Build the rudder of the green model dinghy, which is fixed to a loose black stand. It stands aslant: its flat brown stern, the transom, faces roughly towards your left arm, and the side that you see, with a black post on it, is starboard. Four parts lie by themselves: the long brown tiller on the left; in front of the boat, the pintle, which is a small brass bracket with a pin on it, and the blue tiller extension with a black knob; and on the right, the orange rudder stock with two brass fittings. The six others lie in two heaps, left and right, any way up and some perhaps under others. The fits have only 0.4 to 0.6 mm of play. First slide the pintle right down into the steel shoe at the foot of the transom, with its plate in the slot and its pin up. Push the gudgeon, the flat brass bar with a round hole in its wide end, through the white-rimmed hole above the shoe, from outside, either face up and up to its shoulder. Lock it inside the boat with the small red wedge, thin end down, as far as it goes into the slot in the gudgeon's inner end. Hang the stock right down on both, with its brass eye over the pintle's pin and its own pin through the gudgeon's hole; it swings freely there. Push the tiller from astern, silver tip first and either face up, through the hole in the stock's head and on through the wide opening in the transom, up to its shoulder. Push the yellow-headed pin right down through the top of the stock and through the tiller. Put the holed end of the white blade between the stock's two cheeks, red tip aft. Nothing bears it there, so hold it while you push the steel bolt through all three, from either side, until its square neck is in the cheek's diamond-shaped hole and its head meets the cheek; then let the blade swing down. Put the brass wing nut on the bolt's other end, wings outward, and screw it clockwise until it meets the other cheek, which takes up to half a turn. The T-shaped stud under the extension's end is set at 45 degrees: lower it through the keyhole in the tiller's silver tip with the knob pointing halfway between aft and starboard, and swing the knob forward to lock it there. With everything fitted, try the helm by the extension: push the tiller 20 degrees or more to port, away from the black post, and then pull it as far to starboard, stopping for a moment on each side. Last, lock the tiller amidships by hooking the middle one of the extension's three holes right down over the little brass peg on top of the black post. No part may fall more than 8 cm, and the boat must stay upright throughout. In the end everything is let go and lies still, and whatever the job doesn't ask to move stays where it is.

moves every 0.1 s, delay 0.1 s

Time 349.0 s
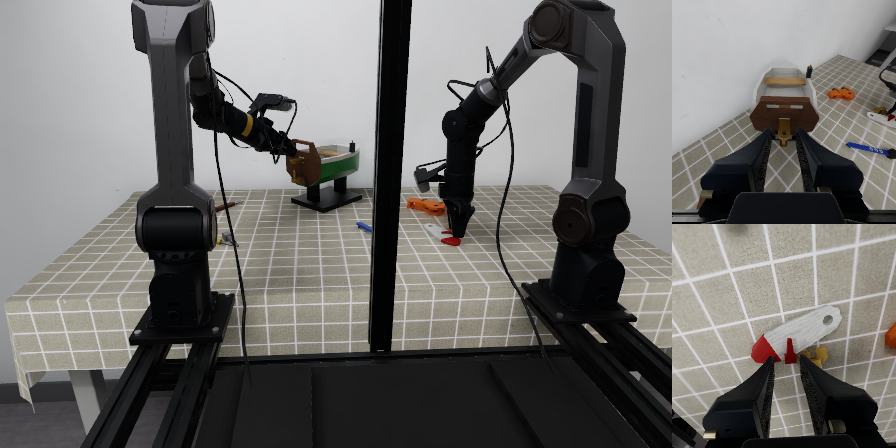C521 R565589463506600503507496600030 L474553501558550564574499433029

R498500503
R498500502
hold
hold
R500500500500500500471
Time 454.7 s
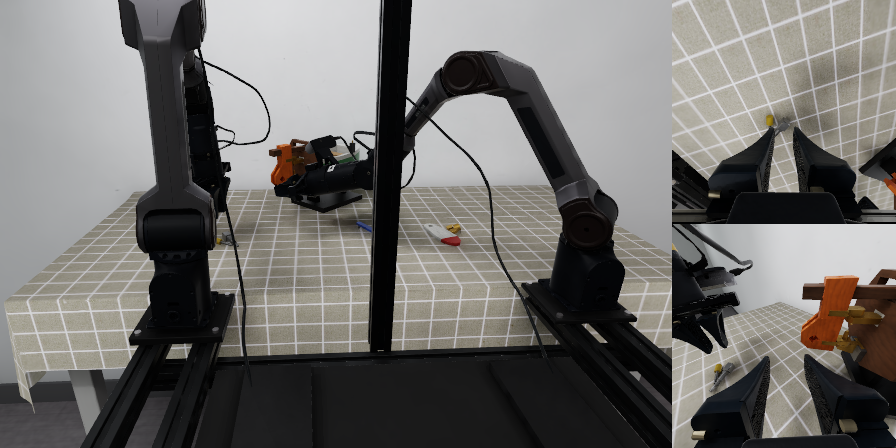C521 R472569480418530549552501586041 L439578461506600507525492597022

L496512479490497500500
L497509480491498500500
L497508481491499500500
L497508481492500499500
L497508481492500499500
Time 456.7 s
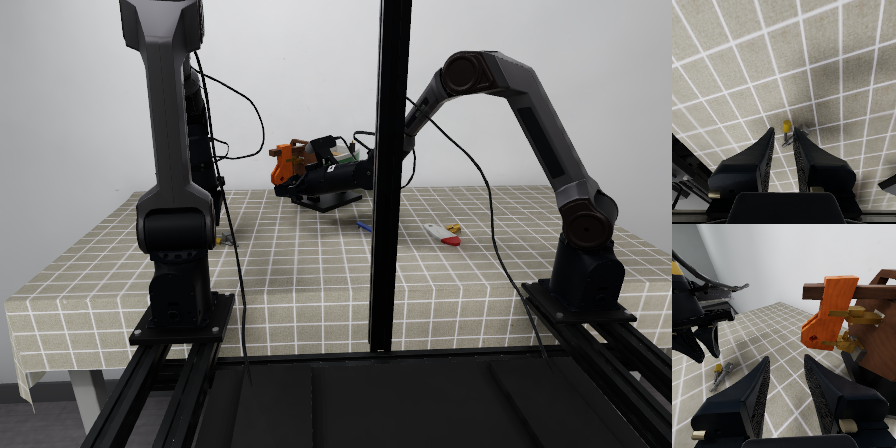C521 R472569480418530549552501586041 L437584454510599496524502597022

L504512506500505490500
L503509507501503493500
L503507507502502496500
L503506506502501497500
L502505507
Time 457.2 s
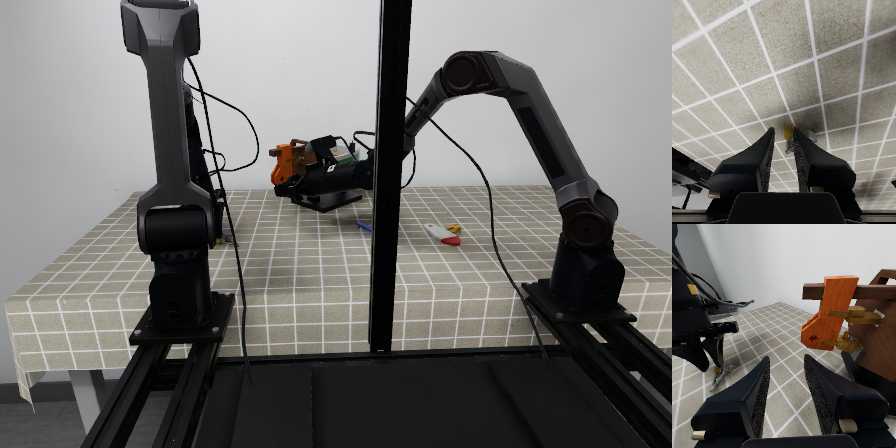C521 R472569480418530549552501586041 L438590454520598492530502595022

L502506507
L503508506
L502506506
L502503505
L502502504
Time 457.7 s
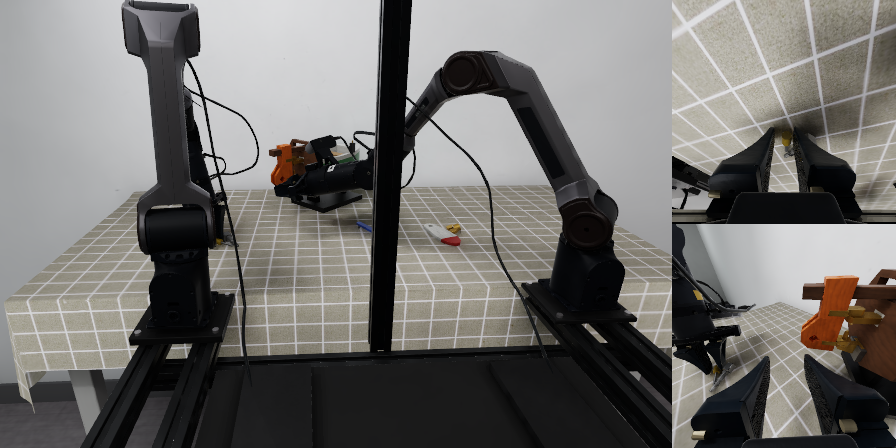C521 R472569480418530549552501586041 L438592454521597492530501595022

L502502504
L502502504
L502501504
L501501503
L501501502
L501501502
hold
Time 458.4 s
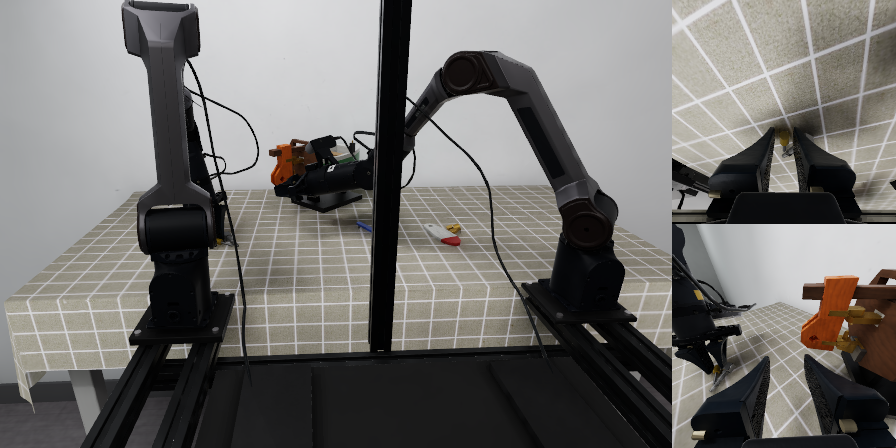C521 R472569480418530549552501586041 L439592455522597493529500596021

hold
L500501501500501500479
L500501501500501500479
L500501500500501500490
L500501500500501500490
L500501500500500500490
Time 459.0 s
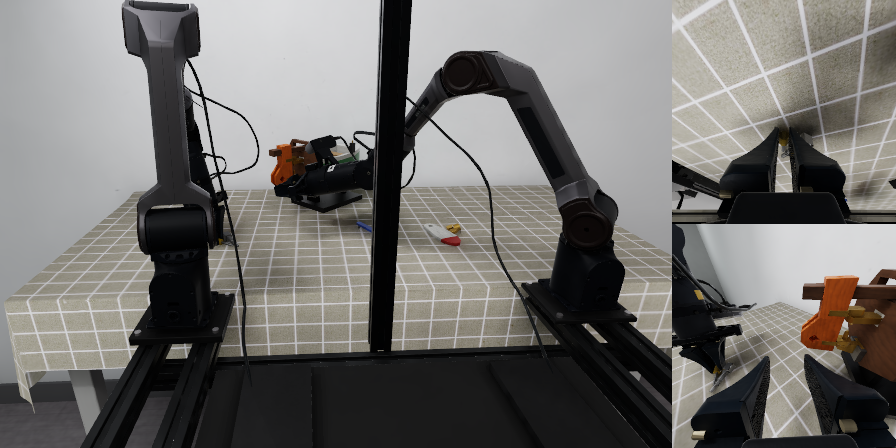C521 R472569480418530549552501586041 L439592455522597494530499595011

hold
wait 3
R510495503 L499495500
R520491507 L498489500501500501490
R531486509 L500483502503501501490
R539481512 L503478503506503501490
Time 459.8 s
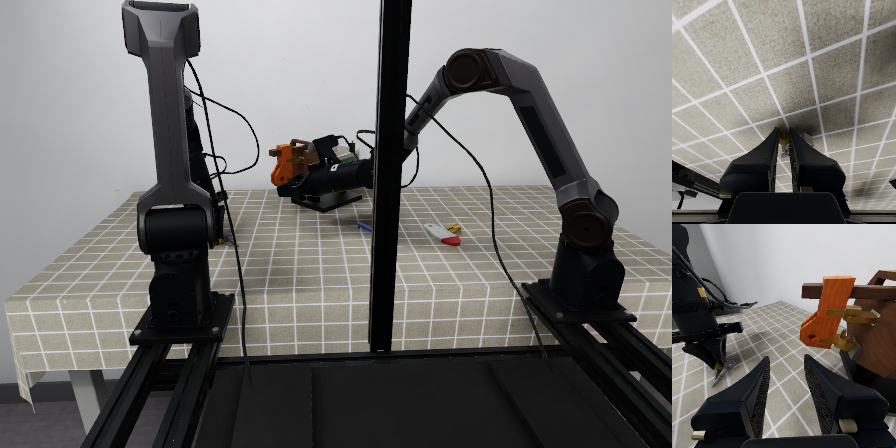C521 R474569480418531548550500586041 L439591455522597494530499595011

R541478512 L503474505509504502490
R541478511 L504473505511505502490
R537480509 L505471506514506503490
R533482508 L507468508518507503490
R521487505 L508464511521508504490
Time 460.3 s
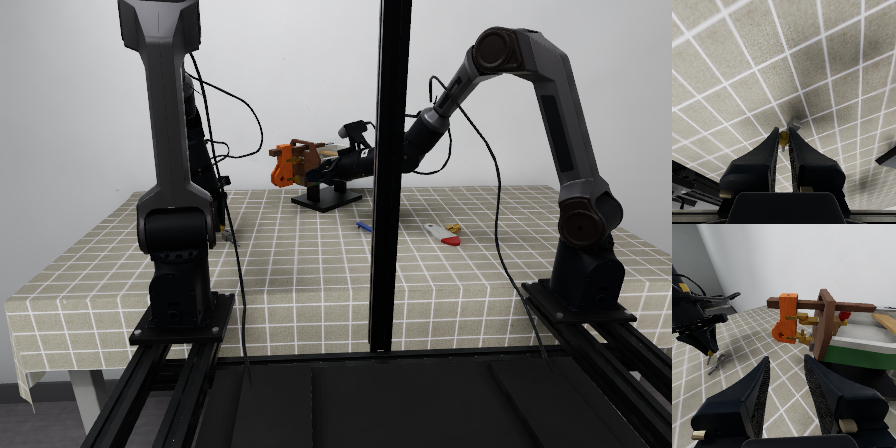C521 R490562485418531549551500586041 L440584457519598506536488593011

R511491502 L509462513522509504490
R505495500 L509462514522510505490
R503496500 L510462514523511506490
R503496500 L510462514523511506490
R503496501 L510461514523511507490
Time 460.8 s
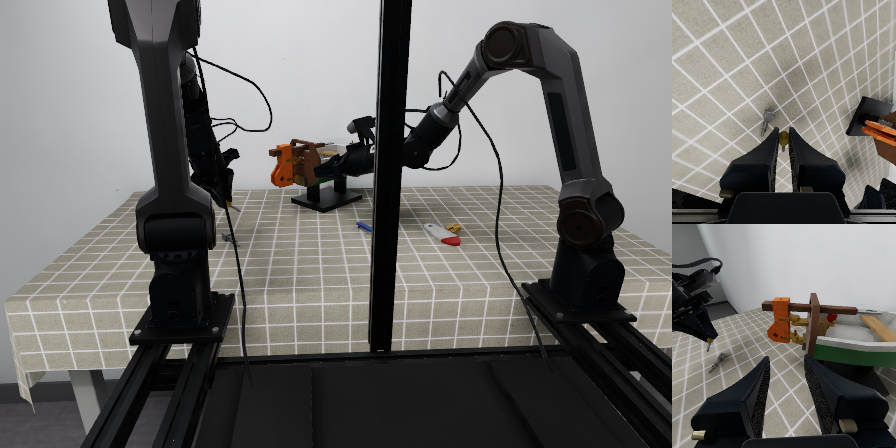C521 R493560486418531548551500586041 L444571463515594532549465580011

R503496501 L511461514523511507490
R502497501 L511460515522511508490
L511460515522511508490
L512460516522511509490
L513460516522511510490
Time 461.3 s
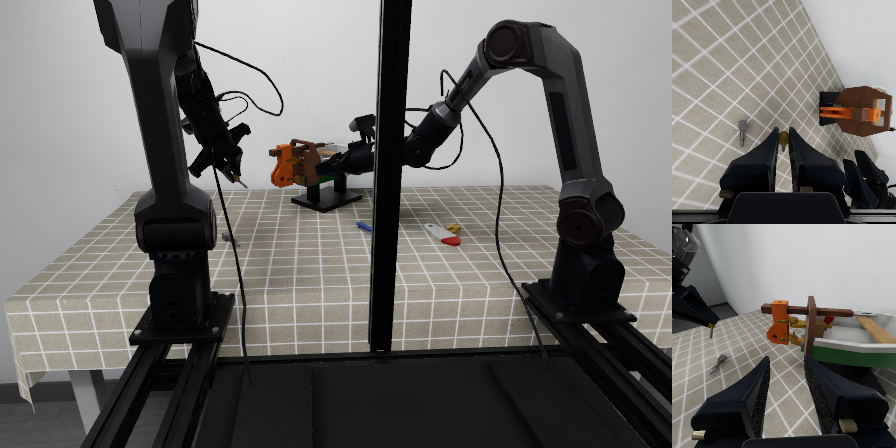C521 R494559486418529549551500586041 L448559469513582556564450558011

L513460517522511510490
L513460518522510511490
L514460518522510512490
L515461519521510513490
L515462520520510514490
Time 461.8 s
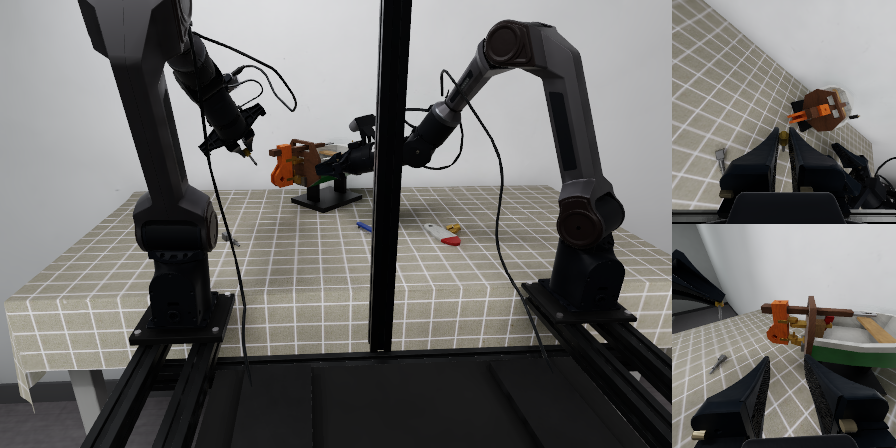C521 R494559486418529549551501586041 L454547477512565575579448533011

L516463521520509515490
L517462524520508516490
L518465527519507518490
L519468528517506519490
L519472528515505521490
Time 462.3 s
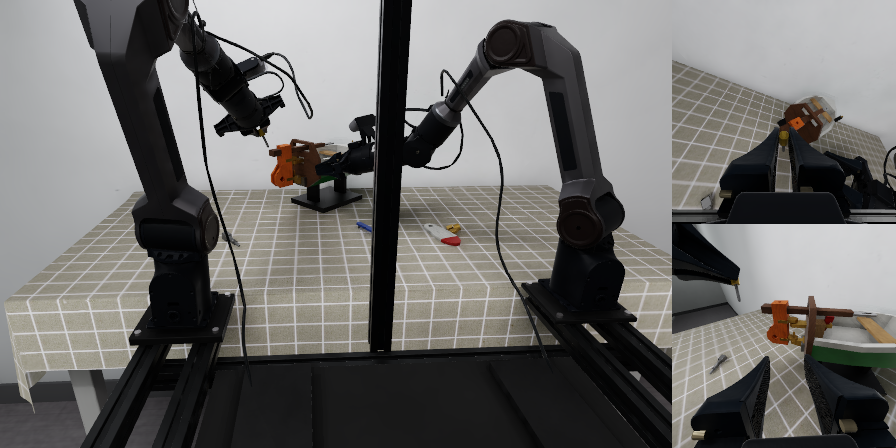C521 R494559486418529549551501586041 L461538486509549587592463511011

L519476527513503521490
L512480518509501514490
L510485516507500513490
L511487516506500513490
L511487515506501512490
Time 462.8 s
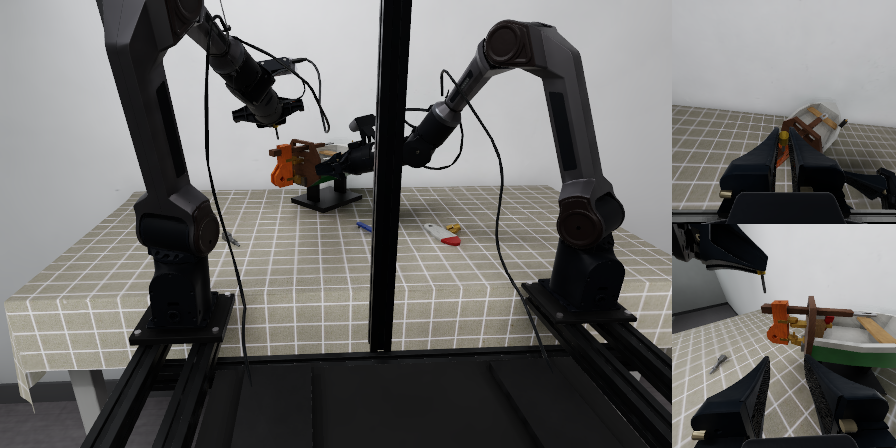C521 R494559486418529549551501586041 L468535495502541591599487504011

L509490512505500509490
L507491510504500506490
L506492508504500505490
L505491507503501503490
L503492505503501501490
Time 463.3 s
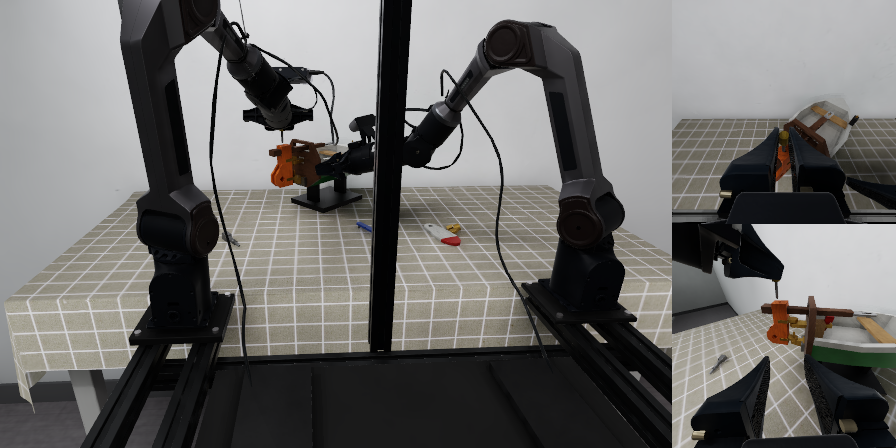C521 R494559486418529549551501586041 L471538499496539592600501504011

L503492504504501500490
L503493503504501499490
L503492502503501499490
L502492501503501499490
L502492500
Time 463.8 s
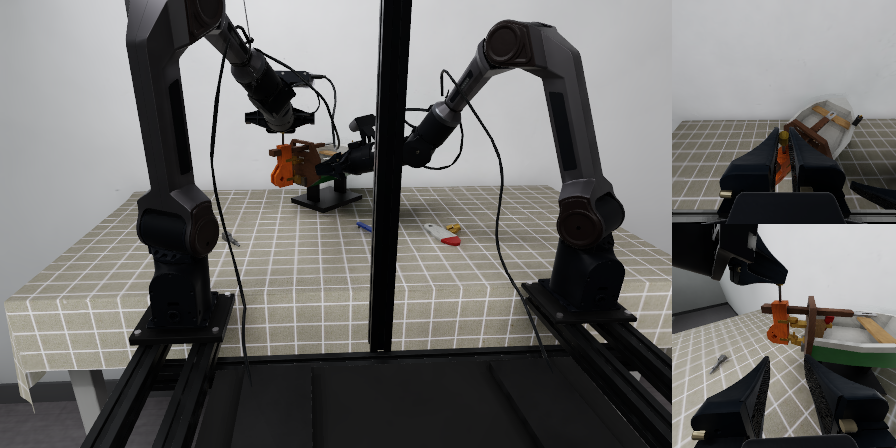C521 R494559486418529549551501586041 L471539500495538592600502505011

L502492500
L502492500
L502492500
L502493500
L502494500
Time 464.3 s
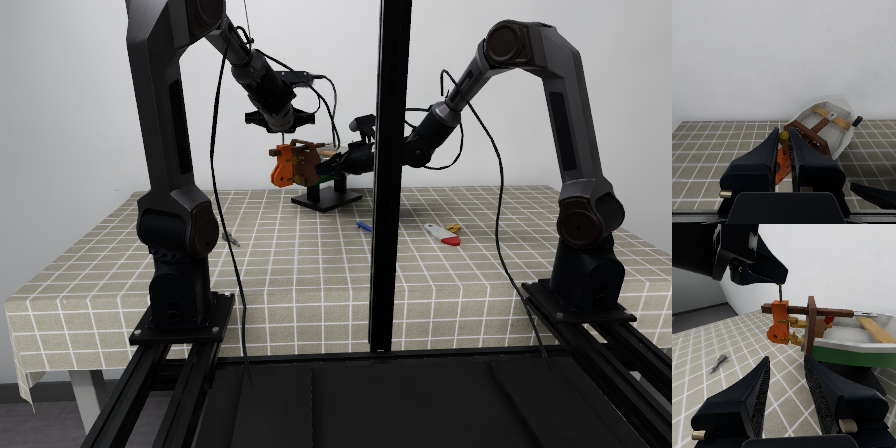C521 R494559486418529549551501586041 L471539500495537593600502505011

L501494499
L501495499
L501497500
hold
hold
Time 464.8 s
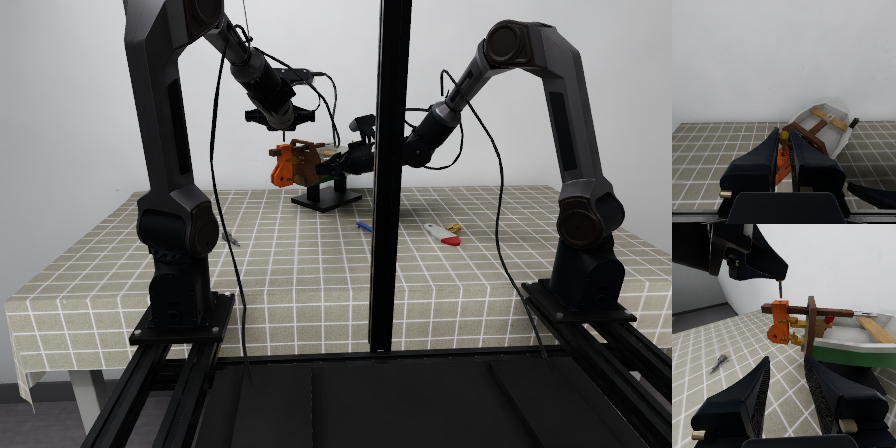C521 R494559486418529549551501586041 L471538500496536593600501504011

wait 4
L499499500500503500490
L498498500500505500490
L498498499501506500491
L498501497500507501491
L498504497500505501490
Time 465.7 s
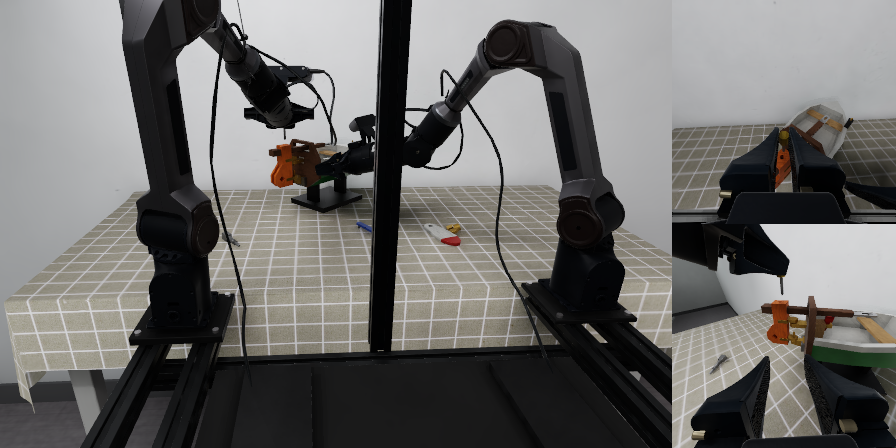C521 R494559486418529549551501586041 L472536500501535594600501498011

L498504497
L498504498
L498503498
L498503498
L497504498
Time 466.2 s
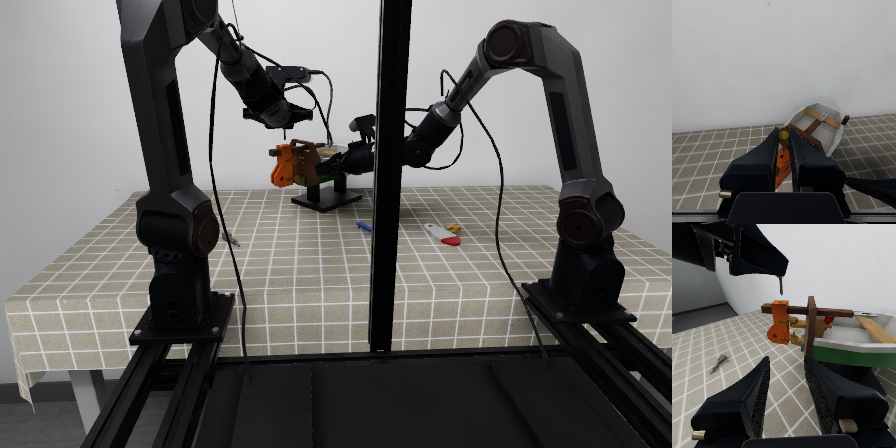C521 R494559486418529549551501586041 L472536500505535594600501494011

L498503499
L498502500
hold
hold
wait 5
L500502500500501499490
